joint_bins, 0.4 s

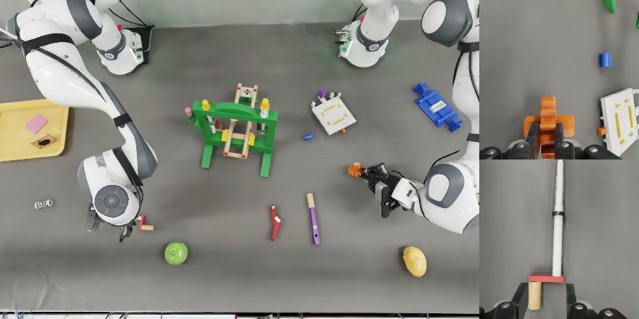R joints 15 48 4 -71 -19 110 120, 701 -354 116, -3 -25 -97, -100 7 2, 34. L joints 13 50 -14 -80 -15 90 72, 550 436 73, -57 -45 -68, -67 -23 71, 15. Camera 827 39 1061, -32 -4 -95, 0 100 -4

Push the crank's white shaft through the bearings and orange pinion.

128 129 128 129 128 128 128 105 124 95 121 84 133 147 137 0
